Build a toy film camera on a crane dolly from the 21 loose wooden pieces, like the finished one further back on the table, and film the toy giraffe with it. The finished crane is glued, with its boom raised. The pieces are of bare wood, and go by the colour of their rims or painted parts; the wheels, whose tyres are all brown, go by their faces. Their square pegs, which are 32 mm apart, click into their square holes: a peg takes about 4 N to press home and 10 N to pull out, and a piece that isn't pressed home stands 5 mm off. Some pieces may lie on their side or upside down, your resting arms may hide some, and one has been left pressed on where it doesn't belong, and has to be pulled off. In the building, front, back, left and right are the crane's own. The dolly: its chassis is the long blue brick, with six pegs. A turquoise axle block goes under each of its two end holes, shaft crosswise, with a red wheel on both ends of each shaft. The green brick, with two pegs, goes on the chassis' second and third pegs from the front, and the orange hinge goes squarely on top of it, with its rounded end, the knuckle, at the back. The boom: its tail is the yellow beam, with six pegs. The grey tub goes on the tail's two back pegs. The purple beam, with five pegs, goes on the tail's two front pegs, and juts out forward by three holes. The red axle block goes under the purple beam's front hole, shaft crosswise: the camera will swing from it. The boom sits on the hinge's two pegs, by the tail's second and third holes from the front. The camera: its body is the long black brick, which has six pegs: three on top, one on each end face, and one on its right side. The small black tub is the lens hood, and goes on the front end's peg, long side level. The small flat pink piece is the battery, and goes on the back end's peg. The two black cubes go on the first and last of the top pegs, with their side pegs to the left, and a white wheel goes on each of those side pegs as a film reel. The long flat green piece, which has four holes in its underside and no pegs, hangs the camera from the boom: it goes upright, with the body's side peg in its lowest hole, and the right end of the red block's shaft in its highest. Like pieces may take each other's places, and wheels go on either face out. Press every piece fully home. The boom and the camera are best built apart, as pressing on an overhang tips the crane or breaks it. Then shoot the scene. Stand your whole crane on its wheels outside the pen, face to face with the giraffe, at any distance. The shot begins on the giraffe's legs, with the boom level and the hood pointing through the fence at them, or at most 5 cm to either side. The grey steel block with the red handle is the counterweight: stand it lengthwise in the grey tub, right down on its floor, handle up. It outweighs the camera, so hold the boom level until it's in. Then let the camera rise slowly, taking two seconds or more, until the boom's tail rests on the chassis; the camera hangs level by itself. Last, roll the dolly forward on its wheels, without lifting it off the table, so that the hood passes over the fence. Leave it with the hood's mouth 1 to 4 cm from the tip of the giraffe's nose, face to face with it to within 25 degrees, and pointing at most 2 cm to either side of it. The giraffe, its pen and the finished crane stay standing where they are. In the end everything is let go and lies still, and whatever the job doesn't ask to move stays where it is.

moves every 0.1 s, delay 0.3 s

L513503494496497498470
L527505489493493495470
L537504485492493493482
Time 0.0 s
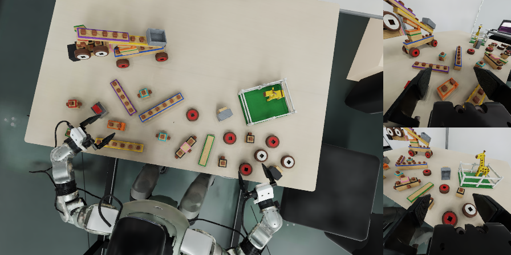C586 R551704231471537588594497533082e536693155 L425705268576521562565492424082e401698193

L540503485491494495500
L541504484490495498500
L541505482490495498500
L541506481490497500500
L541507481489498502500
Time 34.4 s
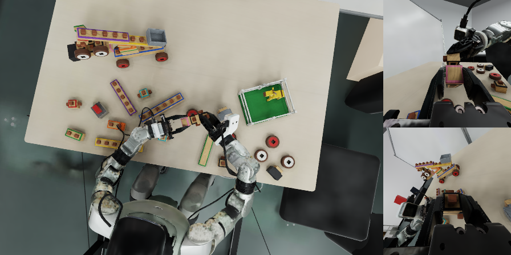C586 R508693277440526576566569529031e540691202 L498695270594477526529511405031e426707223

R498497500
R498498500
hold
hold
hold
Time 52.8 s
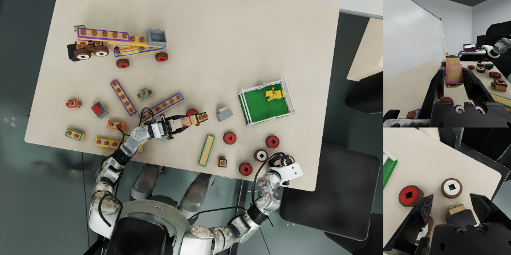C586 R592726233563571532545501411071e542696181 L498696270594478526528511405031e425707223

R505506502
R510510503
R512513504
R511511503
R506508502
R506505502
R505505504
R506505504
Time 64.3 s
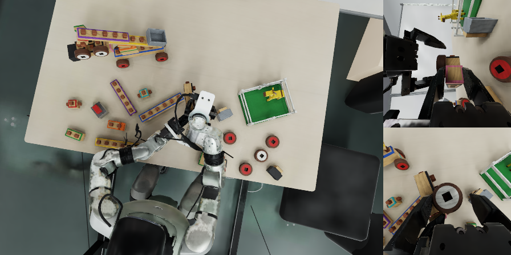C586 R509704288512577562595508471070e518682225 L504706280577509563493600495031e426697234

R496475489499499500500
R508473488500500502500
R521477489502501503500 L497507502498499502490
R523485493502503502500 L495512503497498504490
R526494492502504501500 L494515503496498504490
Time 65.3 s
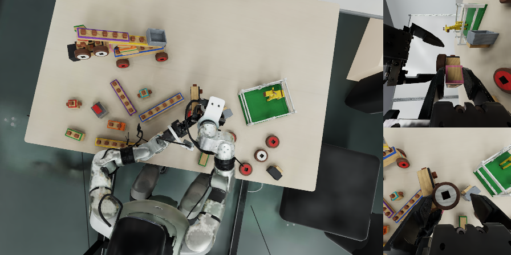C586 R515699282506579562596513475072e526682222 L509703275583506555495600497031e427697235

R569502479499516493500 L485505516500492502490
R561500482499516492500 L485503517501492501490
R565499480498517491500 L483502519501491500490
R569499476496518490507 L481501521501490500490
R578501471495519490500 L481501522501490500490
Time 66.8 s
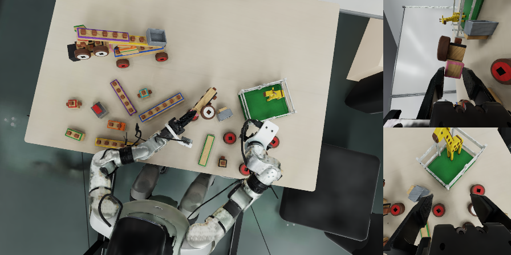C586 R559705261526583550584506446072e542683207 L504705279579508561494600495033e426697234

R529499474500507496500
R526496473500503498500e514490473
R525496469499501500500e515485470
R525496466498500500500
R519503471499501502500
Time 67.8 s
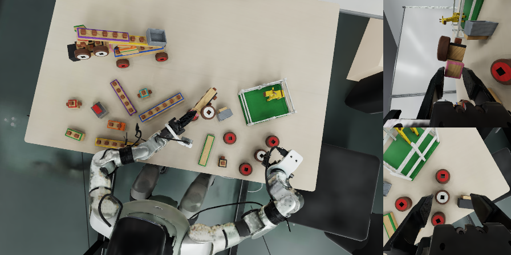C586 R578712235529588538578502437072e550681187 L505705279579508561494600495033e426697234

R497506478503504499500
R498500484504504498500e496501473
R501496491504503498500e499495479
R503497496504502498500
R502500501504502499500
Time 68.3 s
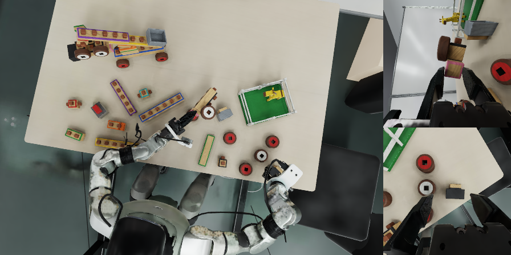C586 R579718224532588534573499432072e549683177 L505705279579508561494600495033e426697234

R505503496502503498500
R506502496501503497500
R506502496501502497500
R506501496501502497500e499498493
R506502495501503498500e499497493
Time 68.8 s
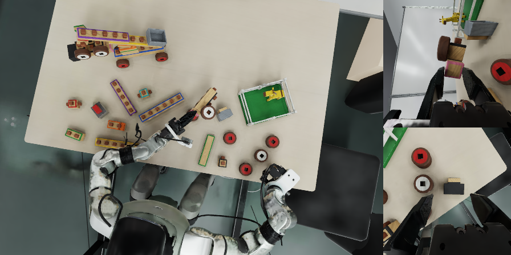C586 R578721222533588535572501431072e548684171 L505705279579508561494600495033e426697234

R506501496501503497500
R506498499501502497500
R505497499
R506495499
R506495500
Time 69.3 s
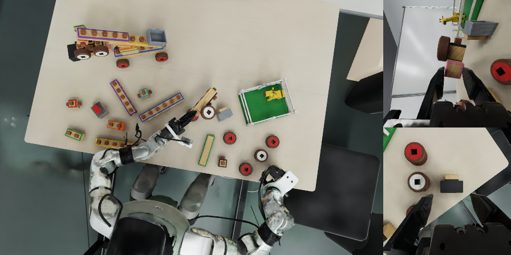C586 R578724221534588534571500430072e547685169 L505705279579508561494600495033e426697234

R506494500
R506494499
R505495499
R504497499
R502498500
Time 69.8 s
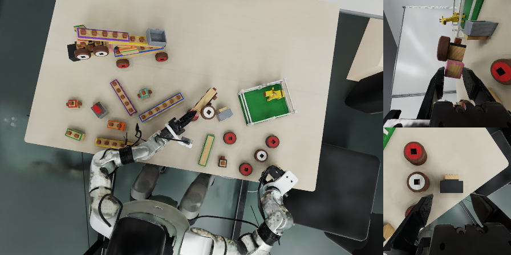C586 R579723221534587534571500430072e547685169 L505705279579508561494600495033e426697234

hold
hold
hold
R503508503
R506514505
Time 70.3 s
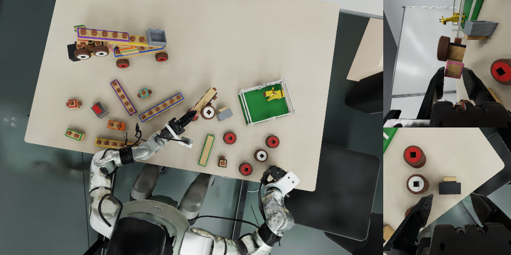C586 R580723221536587534570499429072e547684170 L505705279579508561494600495033e426697234

R507518506
R505518503500499501500
R502513502
R502510502
R501510503
R502510503
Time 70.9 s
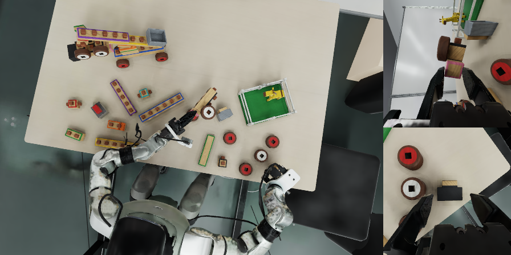C586 R583727222536586535571500429072e547685171 L505705279579508561494600495033e426697234

R501510503
R501510503
R501509503
R500507502
R499505501
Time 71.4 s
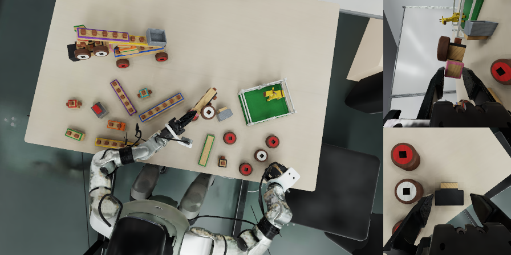C586 R584730224536587535571500429072e548686172 L505705279579508561494600495033e426697234

R498503501
R498502502
R498502502
R498502502
R498502500
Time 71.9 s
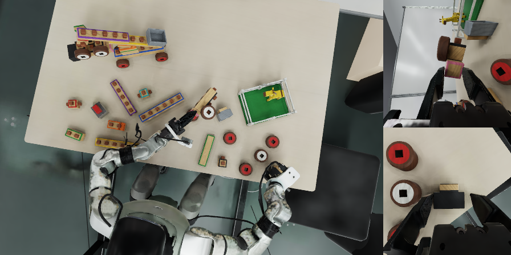C586 R584732224536587535570500429072e548686173 L505705279579508561494600495033e426697234

hold
hold
hold
hold
R500500500500500500460
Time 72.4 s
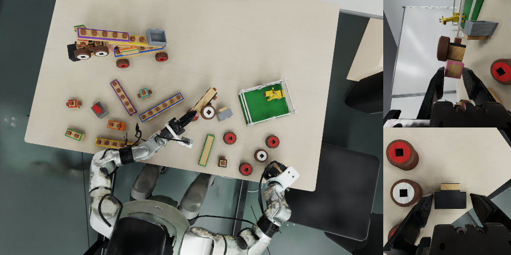C586 R584732224535587535571500429072e547686173 L505705279579508561494600495033e426697234

R500500500500500500460
R500500500500500500460
R500500500500500500460
R500500500500500500460
R500499500500500500460
R499486500500499500490 L498496498493503498490
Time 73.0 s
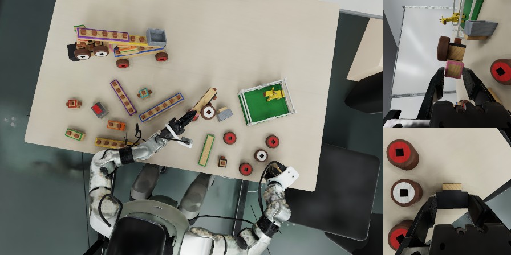C586 R584732224535587535571500429051e548686173 L505705279579508561494600495032e426697234

R498472501501498500490 L496492495486507496490
R493461503504491502490 L495488493482509494490
R488457505507486503490 L496486492481510493490
R488468505506487503490 L499488494486507494490
R486468508508486504490 L498488495485507494490
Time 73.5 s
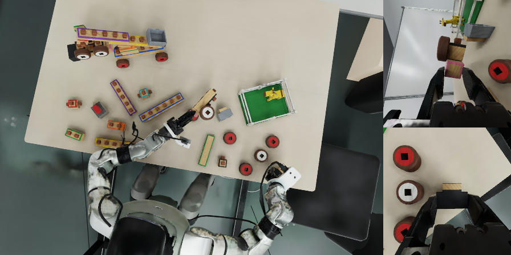C586 R584725224535586537573500431051e548683172 L503704278582513556495599485032e424695235

R485466508509483505490e502472489 L497487495483509494490
R483462507510481504490e501469487 L495484495481510493490
R482463511511480503490 L495483495480510492490
R478467515513480504490 L494483495479510492490
R478470514513480503490 L494484495479510493490
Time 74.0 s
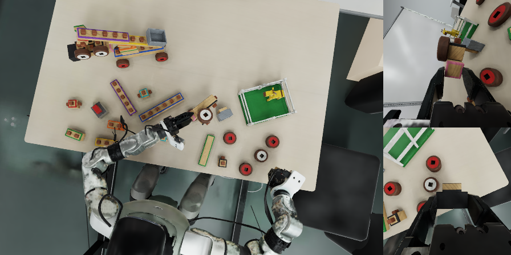C586 R578711224519584550586510451051e550674168 L502700275589518541499592461032e420692235

R475476512512481504490 L493484495479509493490
R473478513512480503490 L494483495479509493490
R471482513511480503490 L493483495479509492490
R469486513511480503490 L493483495479510492490
R467490512511481504490 L493483495479510492490
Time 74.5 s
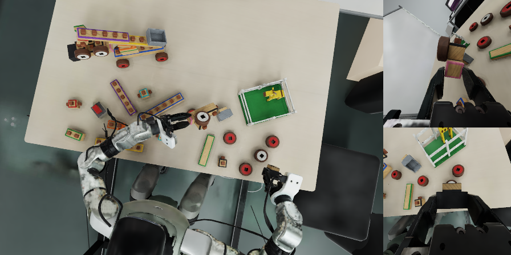C586 R567701229495575566595523481051e549669164 L500696271595521522498576435032e418690235

R466493512511481504490 L493483496478510492490
R464496512510481505490 L493482495478510492490
R463497513510480504490 L493482495479509492490
R463499512510480505490 L493482495479509492490
R463501511510480505490 L493482495478509493490
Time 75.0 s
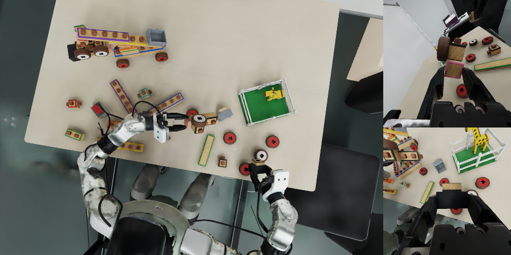C586 R552696234470563572595529514051e549670163 L497692268599516501492552415032e418690236

R464503511510481505490 L493482496478509492490
R464505511509481504490 L492483496478509492490
R465507510509481504490 L492483495479510492490
R466509509509480505490 L492482495479510493490
R468513508509480505490 L493482495479510492490
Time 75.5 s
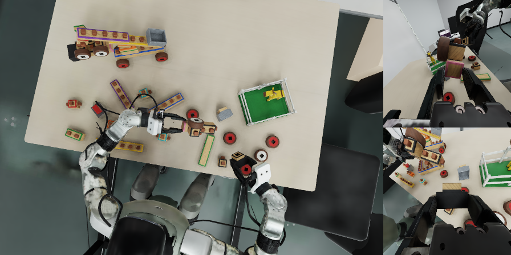C586 R536696239445549568584530546051e549674166 L495688265599505484483524404032e420689237

R470516508509481505490 L493483495478509492490
R475523506508482504490 L492483495478509492490
R477527505508481504490 L492483495478510493490
R482529504507483503490 L494487498485507494490
R486527503505485502490 L496490500493503496490
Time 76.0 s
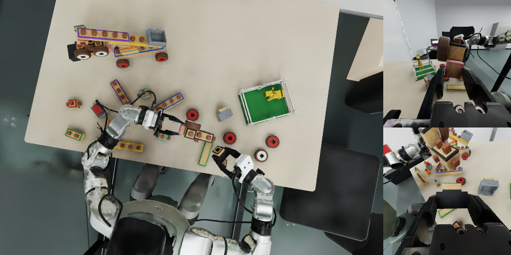C586 R521700244423534554563526573051e549682174 L492683262595490471471496405032e421690237

R490523502504488501490 L497492502498501497490
R493517501503492501490 L498493501
R493510502503494501490 L498493501
R492504504502495501490 L498493502
R491500505502495501490 L499495502
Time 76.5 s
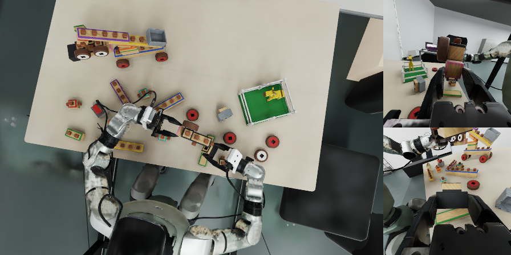C586 R514710245412526539545521587051e546691182 L491681261593483467465485408032e422690238

R492500504502496501490 L499497501
R492500504502497501490
R492500504502497501490
R492499504502496501490
R494499503501497501490
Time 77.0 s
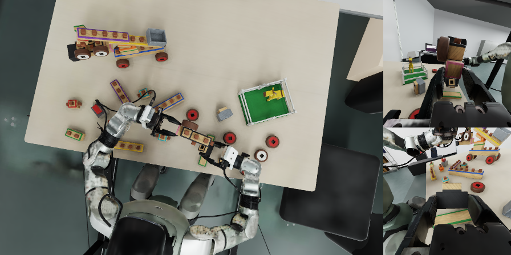C586 R511711246409524535539518590051e544693185 L491680261593481467464485408032e422690238

R497499502
Re502496502
R499499501
R499498502
R499496503
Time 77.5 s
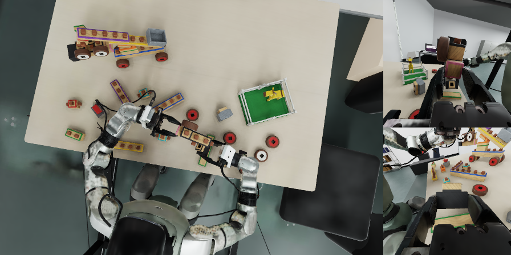C586 R509712247408524532536517592051e544694187 L491680261593481467464485408032e422689238

R500497502
hold
hold
hold
hold
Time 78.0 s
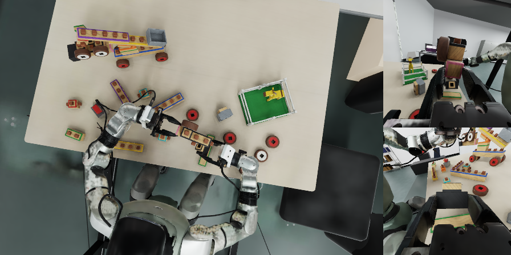C586 R509712247408523531536518592051e544693187 L491680261593481467464485408032e422689238

R503494500499500495490
R506488501499500490490
R506483500498499486490
R505481501498498486490
R506482500497498486490
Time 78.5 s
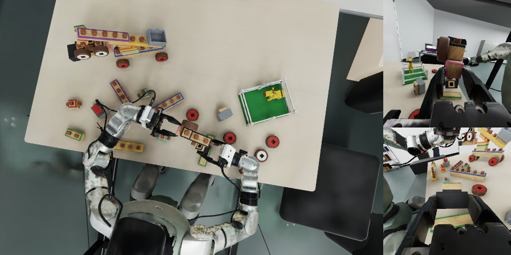C586 R510710248410529532537516591051e545690187 L491680261593481467464485408032e422689238

R506483500497499487490
R507484499497499487490
R507484500497499486490
R508484500497499486490
R508486499496499485490
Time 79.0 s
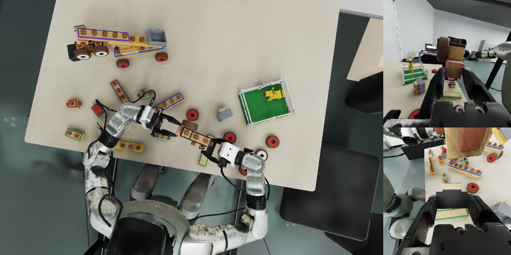C586 R513702248417548529538510592051e549680189 L491680261593481467464485408032e422689238

R510487499496500485490
R511488499496500485490
R511488499496500485490
R511487499496500484490e499476507
R512486500496501484490e498475507
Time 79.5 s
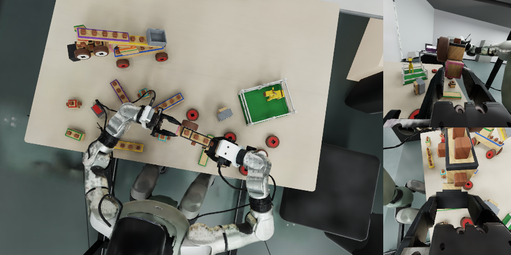C586 R516693249428565525537505593051e551671193 L491680261593481467464485408032e422689238

R512486500496501485490 L500503500
R511489500496500485490 L500502500
R513486501497501485490 L501502501
R510491502498501490490 L501502501
R506497503498502495490 L501502501
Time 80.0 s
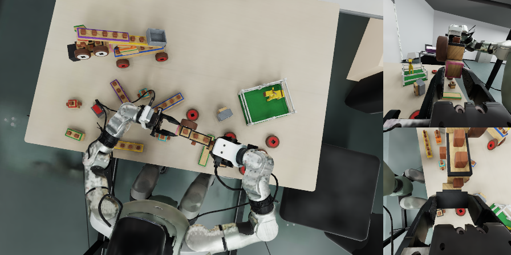C586 R519686248444580521535500594051e550662196 L491679261592480467464486408032e422689238

R503500503e499490499
R502499504e499488497
R501500502
R500502502
R501499502
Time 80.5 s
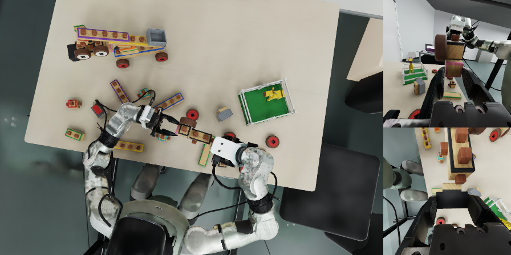C586 R521683249452586519535499594051e549658198 L491679261593480468464485408031e422689238

R501498502
R501498502
R501498502
R501498502
R501499501
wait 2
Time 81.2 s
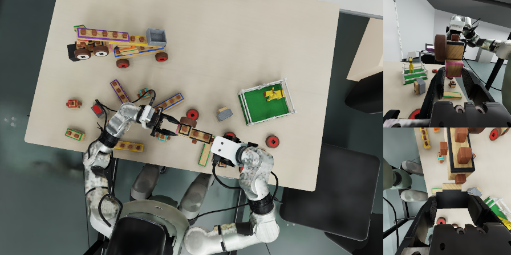C586 R521684249451585519536500593051e548656198 L491680261593481468465485408031e422689238

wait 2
R501496502497499497490
R502492504494497495490
R505489506491497493490
R507491505490498492490
R508495503488499493490
R508500502486499493490
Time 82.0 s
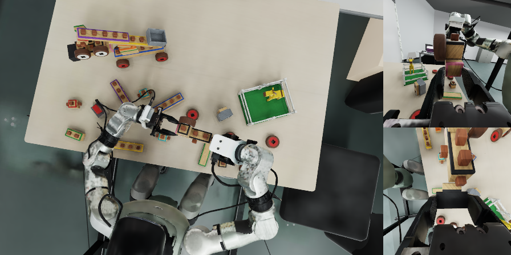C586 R521680251455588515532500595051e545651201 L491679262593480468465486408031e422689238

R507503501489500496490
R507505500493502499490
R505506500497503501490 L499501498
R501503499 L500500502
R499501499 L500498502
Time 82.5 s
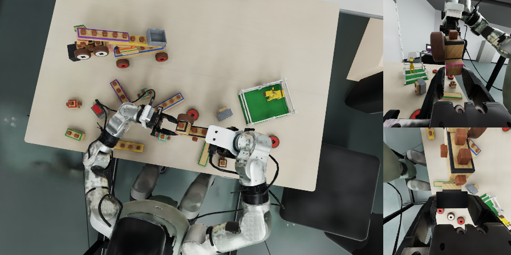C586 R523677252464593503529508595051e538639205 L491680261592481466463485408031e422689238

R498501497 L500498502
R498501498e495493499 L499498502
R498501499e494493500 L499499502
hold
R501502500
